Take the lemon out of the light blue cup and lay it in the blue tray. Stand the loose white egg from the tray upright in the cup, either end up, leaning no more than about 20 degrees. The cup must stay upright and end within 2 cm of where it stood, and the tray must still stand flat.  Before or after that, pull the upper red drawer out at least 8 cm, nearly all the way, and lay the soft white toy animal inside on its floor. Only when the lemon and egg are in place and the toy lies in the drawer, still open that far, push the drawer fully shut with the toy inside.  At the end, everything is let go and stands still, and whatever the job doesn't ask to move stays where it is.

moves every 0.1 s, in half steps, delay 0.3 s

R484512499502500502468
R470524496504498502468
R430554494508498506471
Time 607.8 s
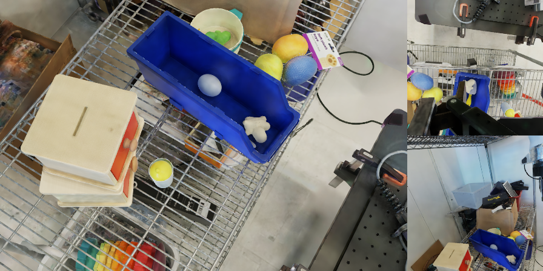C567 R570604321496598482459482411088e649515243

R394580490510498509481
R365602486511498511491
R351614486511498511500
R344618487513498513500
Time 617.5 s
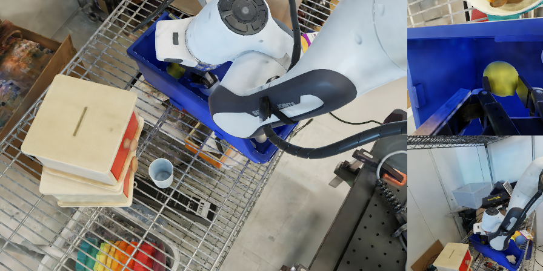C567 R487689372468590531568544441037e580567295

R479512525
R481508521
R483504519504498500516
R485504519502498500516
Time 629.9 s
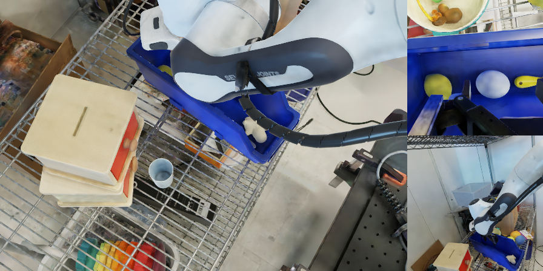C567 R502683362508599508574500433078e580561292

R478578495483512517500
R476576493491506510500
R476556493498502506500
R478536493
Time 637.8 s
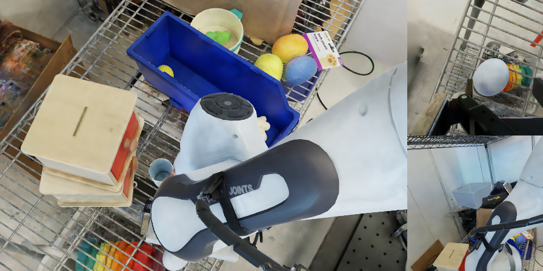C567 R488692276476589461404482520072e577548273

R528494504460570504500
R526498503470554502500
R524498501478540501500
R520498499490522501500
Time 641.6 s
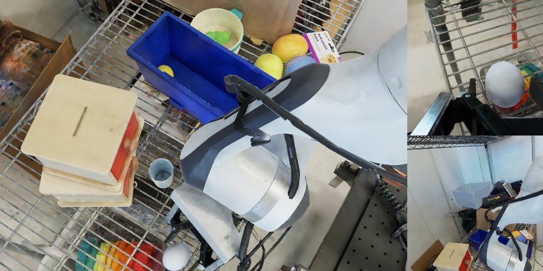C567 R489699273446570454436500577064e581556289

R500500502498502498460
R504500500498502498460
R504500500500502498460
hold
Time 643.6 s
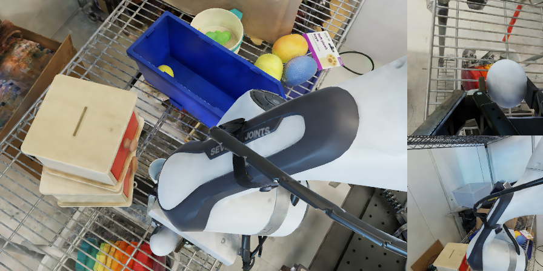C567 R485683279456583467415473544046e582544276

R525468561572424508490
R526474566572424508490
R528478570572424506490
R530480572572422506490
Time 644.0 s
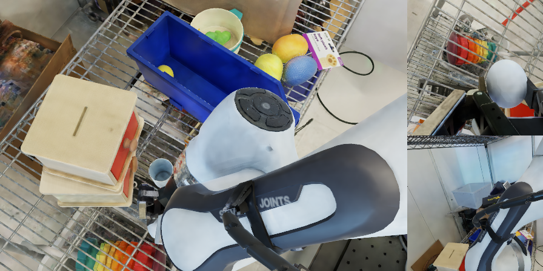C567 R484677287461591484408460501046e583539269

R528480572572422506490
R526480572572424504490
R516490571570426504490
R506502572570426504490
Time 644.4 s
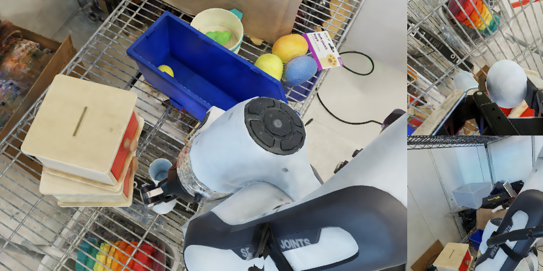C567 R484674298458591504418464455046e583538267

R490522564560436501490
R481540557550446501490
R480542541534462500490
R478538531520476499490
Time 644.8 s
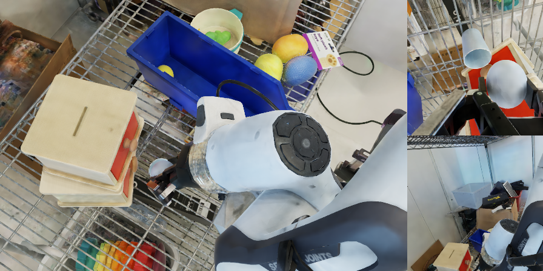C567 R484671308450584520442484420046e583540269

R485526523512486499490
R491514520508490498490
R495506518506492498490
R499502516504494498490
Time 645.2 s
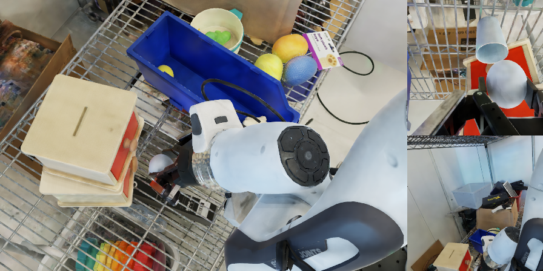C567 R482676312445580524456497410046e579546273

R501502514504494496490
R503504514504494496490
R503504512502496496490
R504506508
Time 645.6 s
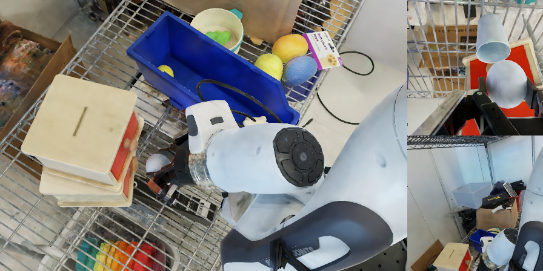C567 R480677312444579525457498410046e578547273

R502504504
hold
R500502496
R500500496
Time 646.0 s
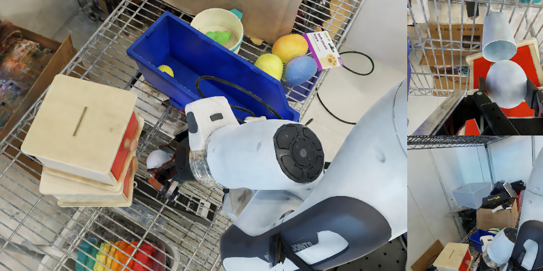C567 R481677314445579525459500409046e578548274

R500500496
hold
hold
hold
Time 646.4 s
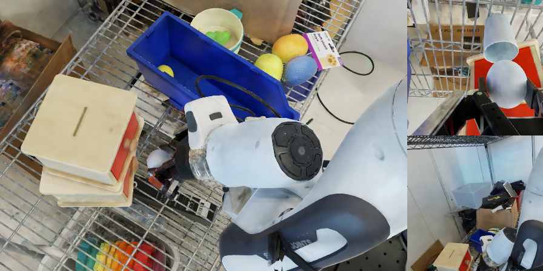C567 R481677314445580525459500409046e578548274

R498502498
R498508500
R494522502
R492534504
R492542504
R492546504
R492540506
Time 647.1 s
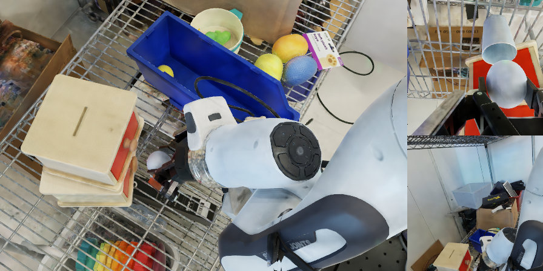C567 R481678314446580524459500409046e577548274

R492532506
R492520508
R492512506504500506490
R494506506504500506490
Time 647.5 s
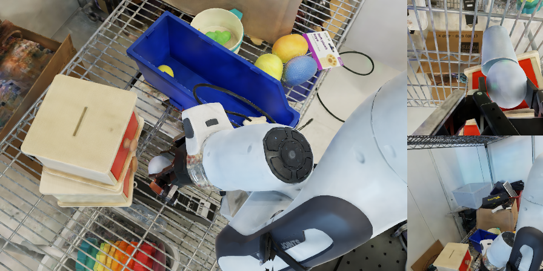C567 R481684314447581523460500409046e575552276

R494502506504500506490
R496500506504502506490
R496498504504502506490
R496498504504502506517
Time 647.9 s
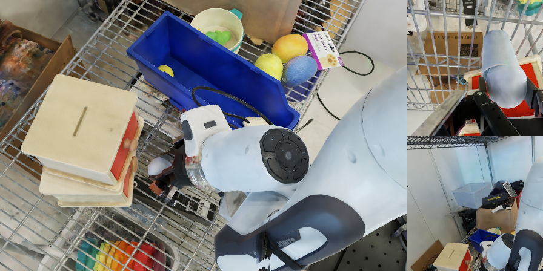C567 R480686314447582523460499408046e574554277

R498500502502502504517
R500502502502500502517
R500502502500500502511
hold
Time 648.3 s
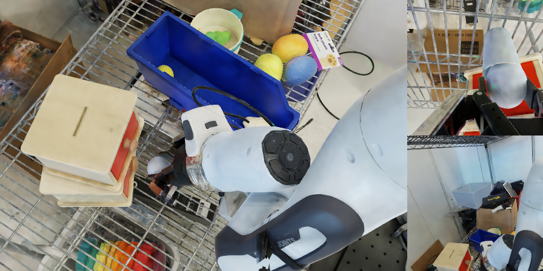C567 R480686314445580524460500408049e574555277

hold
hold
hold
hold
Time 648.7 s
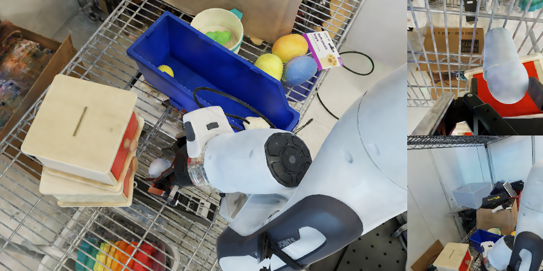C567 R480687315445580524460500408063e574555278

hold
hold
hold
hold
R502490498
